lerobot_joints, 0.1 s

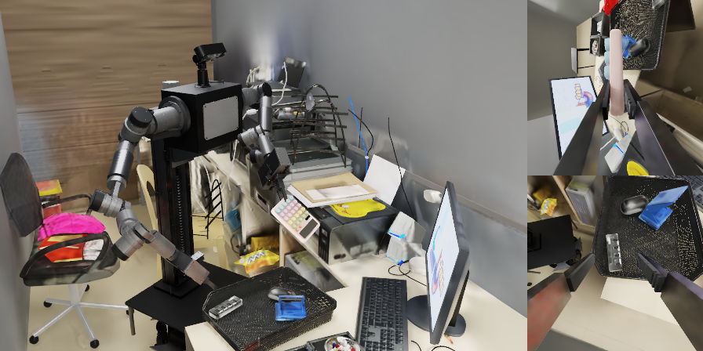R joints 140 -43 -91 -38 68 107 -102, 440 -524 155, 18 60 -78, 96 -26 2, 55. L joints -112 -121 158 -86 20 80 43, 471 -137 297, 64 -46 -61, -61 18 -77, 15. Camera 1286 -1482 964, -52 78 -34, 83 56 0
{"right_j1.pos": 139.6, "right_j2.pos": -42.6, "right_j3.pos": -91.0, "right_j4.pos": -38.0, "right_j5.pos": 68.2, "right_j6.pos": 107.1, "right_j7.pos": -102.1, "right_grip.pos": 60, "left_j1.pos": -112.4, "left_j2.pos": -121.5, "left_j3.pos": 158.1, "left_j4.pos": -85.9, "left_j5.pos": 20.2, "left_j6.pos": 80.1, "left_j7.pos": 42.7, "left_grip.pos": 17}

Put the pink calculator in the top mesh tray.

{"right_j1.pos": 139.5, "right_j2.pos": -42.8, "right_j3.pos": -91.4, "right_j4.pos": -37.7, "right_j5.pos": 67.9, "right_j6.pos": 107.0, "right_j7.pos": -102.2, "right_grip.pos": 60, "left_j1.pos": -110.4, "left_j2.pos": -121.4, "left_j3.pos": 160.7, "left_j4.pos": -91.1, "left_j5.pos": 18.3, "left_j6.pos": 82.1, "left_j7.pos": 49.8, "left_grip.pos": 0}
